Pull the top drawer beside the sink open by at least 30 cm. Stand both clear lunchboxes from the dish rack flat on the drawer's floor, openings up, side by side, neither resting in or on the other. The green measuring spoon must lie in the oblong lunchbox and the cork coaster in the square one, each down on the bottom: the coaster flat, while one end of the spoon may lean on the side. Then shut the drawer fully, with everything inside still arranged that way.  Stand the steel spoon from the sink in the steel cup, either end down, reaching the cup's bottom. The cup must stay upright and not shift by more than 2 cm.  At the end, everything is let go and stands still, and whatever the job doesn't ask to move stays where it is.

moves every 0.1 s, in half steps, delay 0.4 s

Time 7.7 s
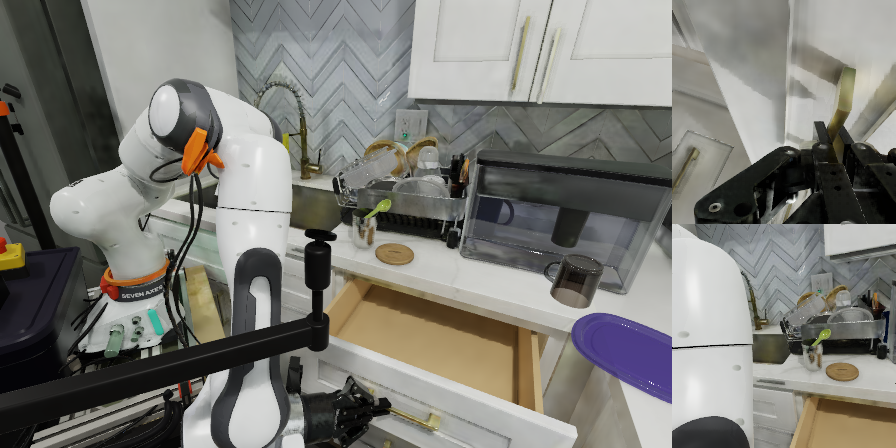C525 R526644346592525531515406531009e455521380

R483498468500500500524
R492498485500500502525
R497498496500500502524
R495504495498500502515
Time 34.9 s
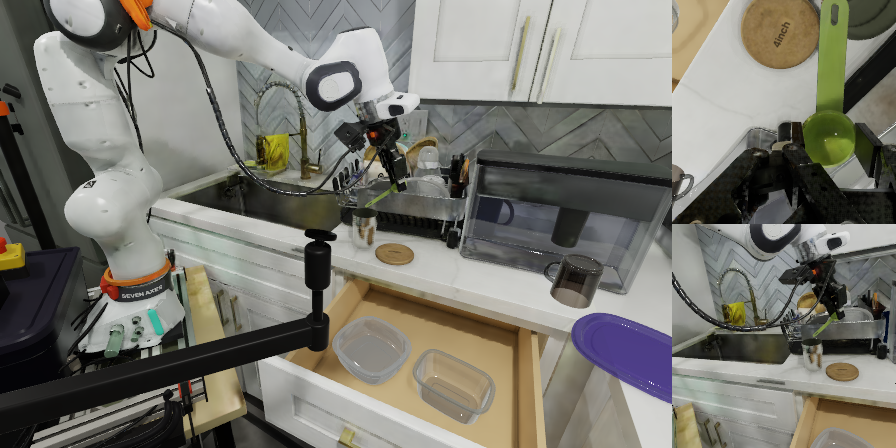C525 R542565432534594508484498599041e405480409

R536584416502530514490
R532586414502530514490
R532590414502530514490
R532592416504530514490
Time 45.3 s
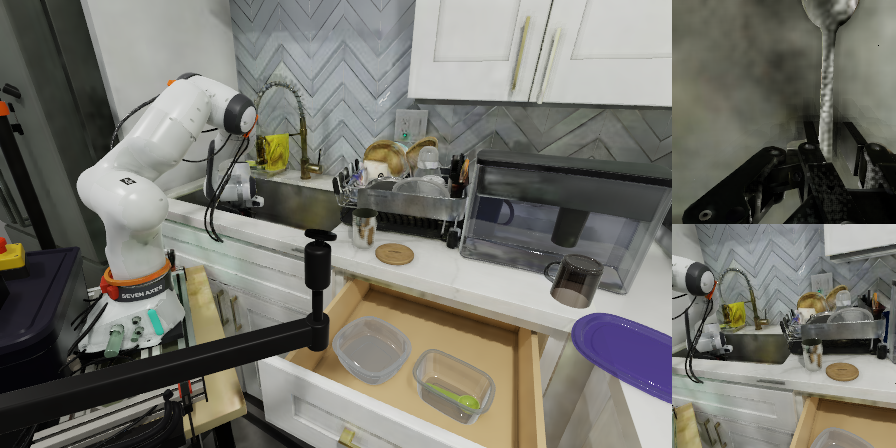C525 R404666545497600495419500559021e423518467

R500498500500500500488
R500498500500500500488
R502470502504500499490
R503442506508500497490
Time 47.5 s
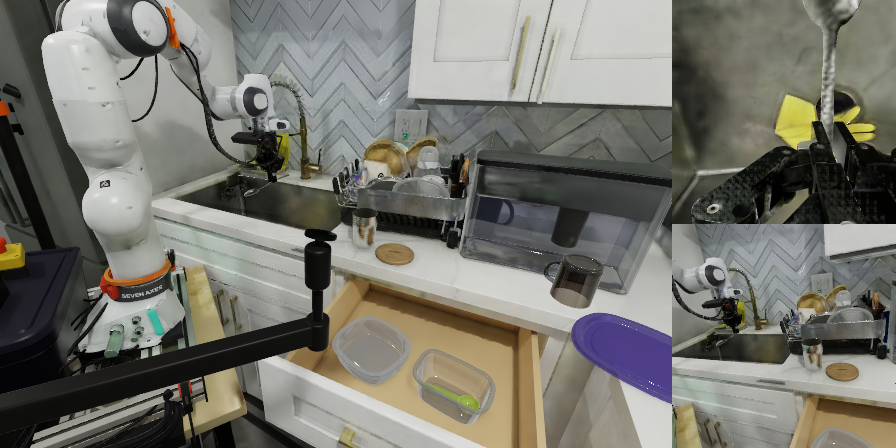C525 R446587526508600499419507559012e394480424

R574426426515482506490
R572430425517480508490
R573436421522478509490
R575440418522476509490
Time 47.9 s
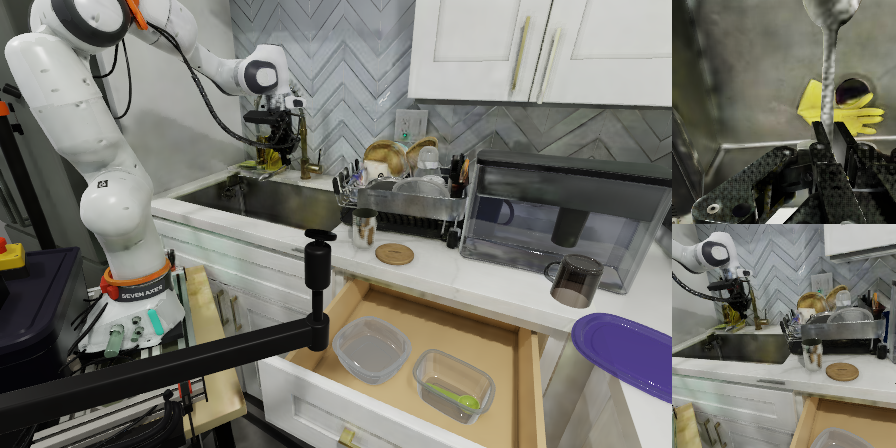C525 R461568513507600507415502552012e384479416

R575446416524474509490
R575448416525472508490
R581452415530472510490
R582454413531472508490
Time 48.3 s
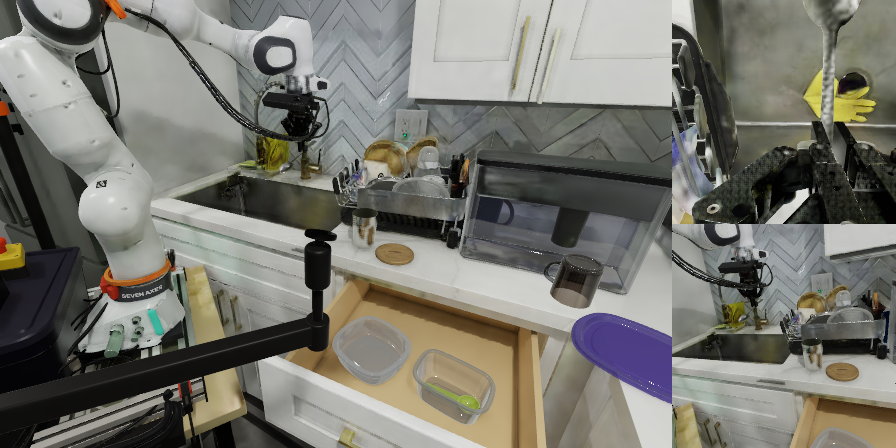C525 R477554497500598521408492538012e383478410

R583460415537470505490
R581464415541470502490
R572484427548474499490
R564498438550478495490
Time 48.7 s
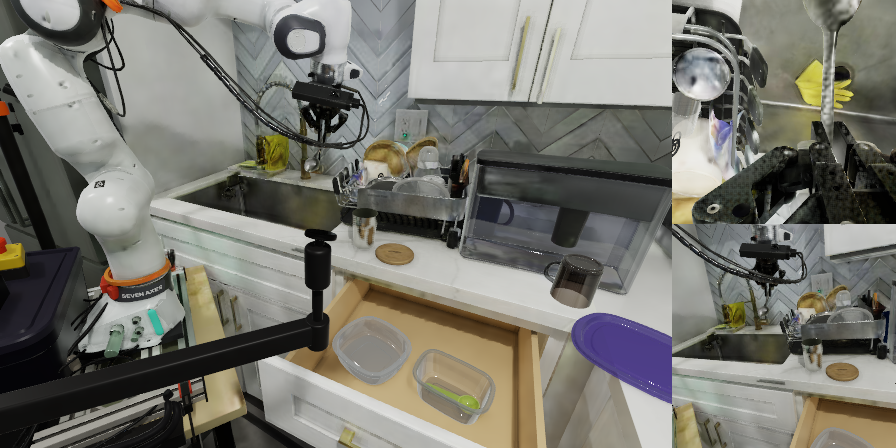C525 R494543478489592538403482517012e390478408

R543522461553486490490
R533530475553490488490
R524536484549494487490
R520534485541494488490
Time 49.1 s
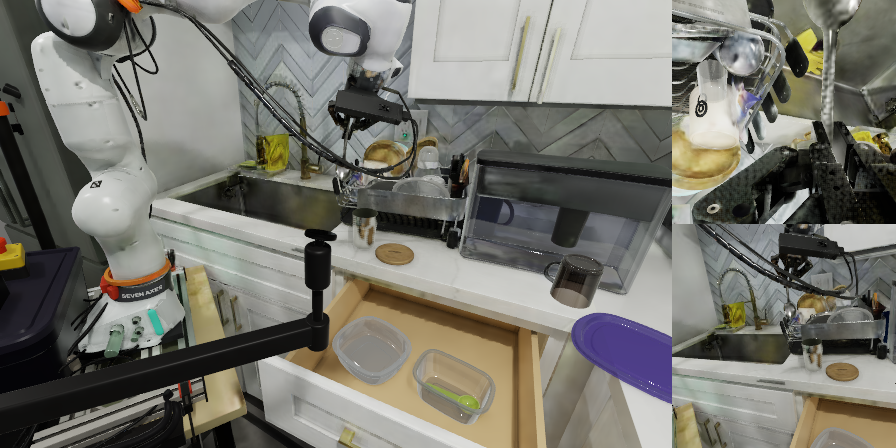C525 R509538461480576562402481491012e404480407

R515520492529496492490
R509512493521498495490
R506504497510500497490
hold
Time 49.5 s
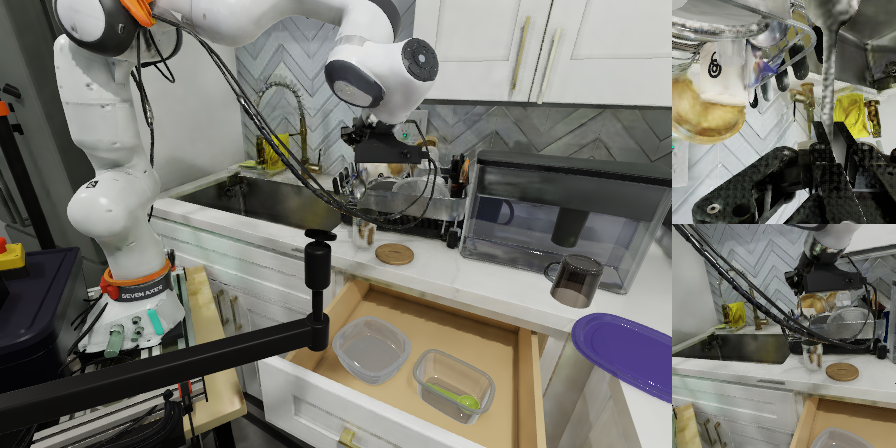C525 R516544456480552583402495480012e413482406

hold
hold
hold
hold
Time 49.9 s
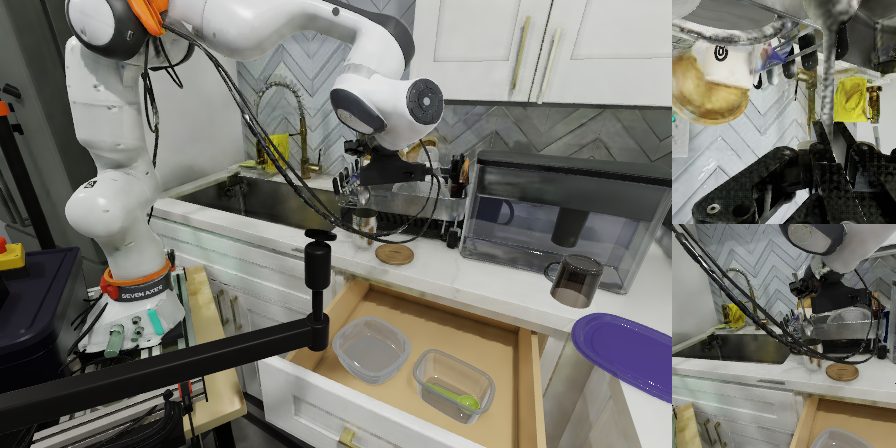C525 R517547454480542589402501478012e418484406

R500524498496500501490
R501548496494500499490
R503568495492500499490
R503572495492500499490
R503570493492498497490
R501570494492498497490
R503564495494500499490
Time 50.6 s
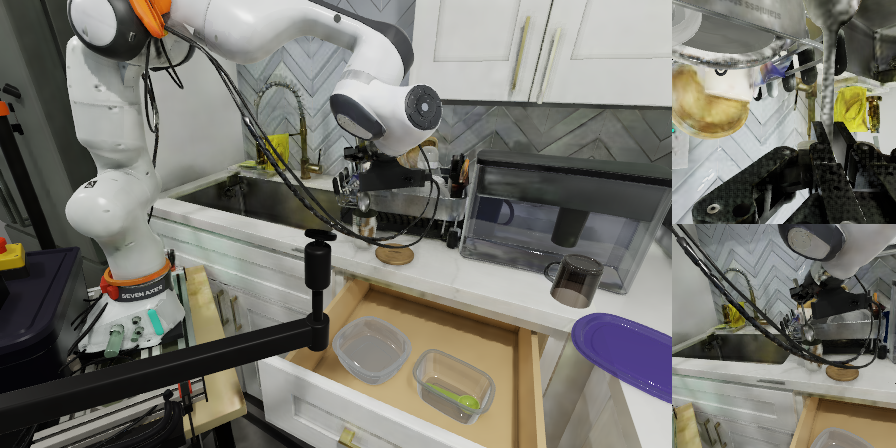C525 R517553454480545587402500478012e418484406

R502556498
R502540498
R502528500
R502514500500500498523
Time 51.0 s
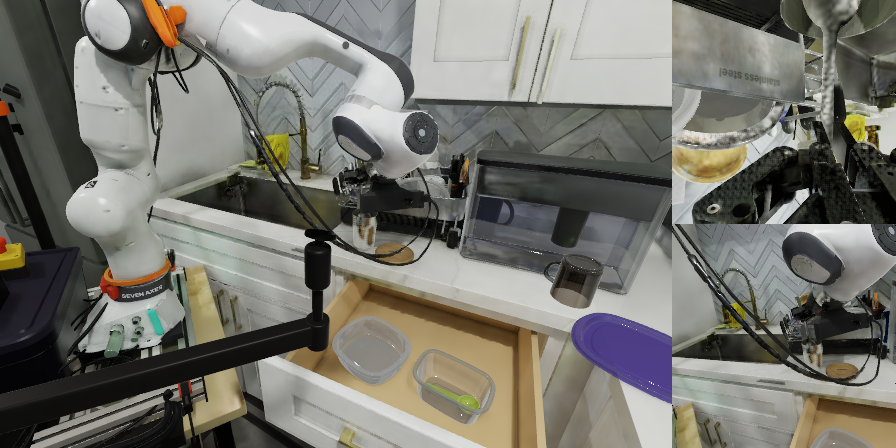C525 R518567452480550584403500478012e422486407

R502504502500500498523
R502498502500500500523
R500498500500500500514
R500500500500500500505
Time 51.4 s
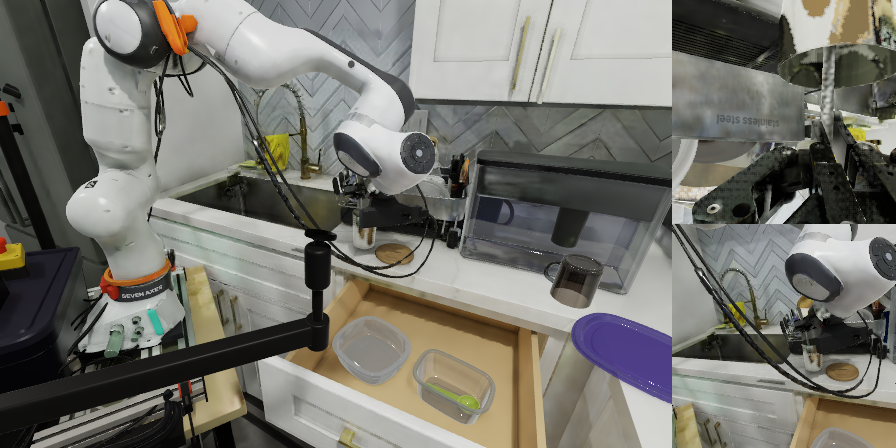C525 R518575452481551584403500478012e425487408

hold
hold
R506496473
R513492448
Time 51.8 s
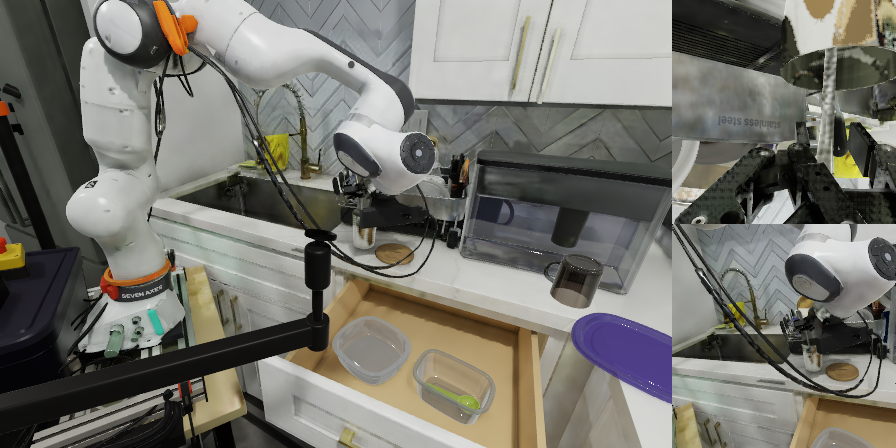C525 R518575452481551584403500478035e425487407

R536488442491516505517
R557490459481530511517
R566494494473540512536
R564494509472542514527
R560502509471544512532
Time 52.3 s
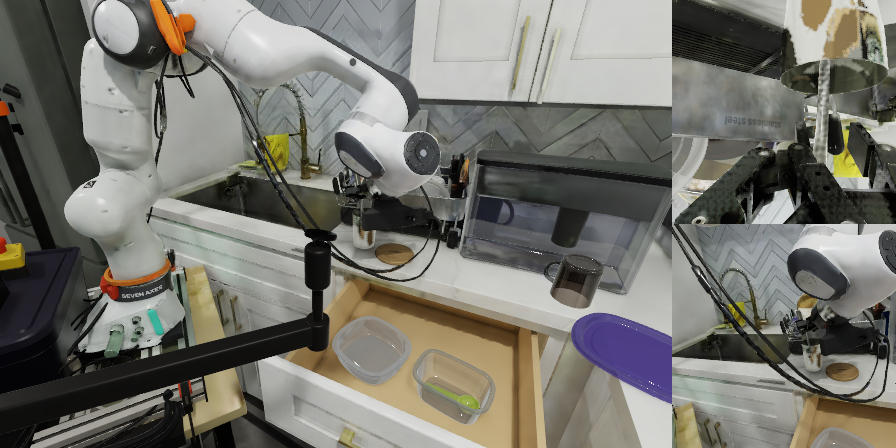C525 R520574445483552584402499480036e425487407

R556506508471542512523
R546514499472544514515
R540520494472544514506
R531528487471544512500
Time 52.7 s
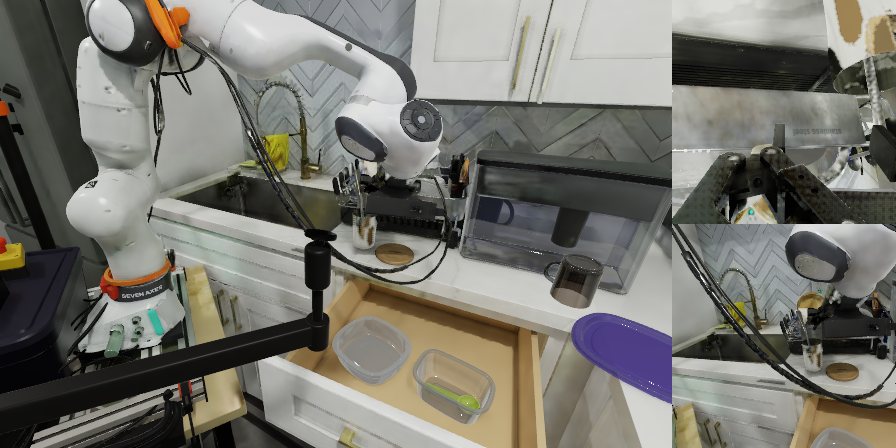C525 R534572443501566576401489510069e423486407

R522534483471544512500
R513544476472544514500
R508548473472544514500
R503552467472544514500
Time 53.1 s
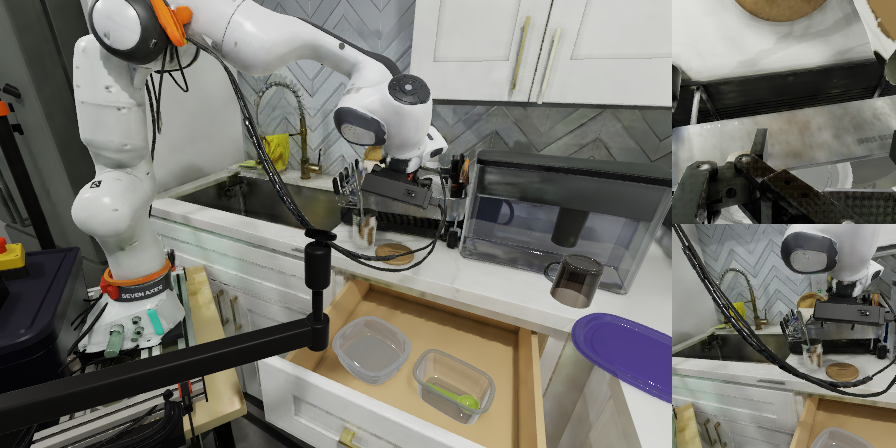C525 R543576442515580558411485543087e421485410

R503556465471542512500
R499550468473538512500
R502544471477534509500
R501528480483524507500
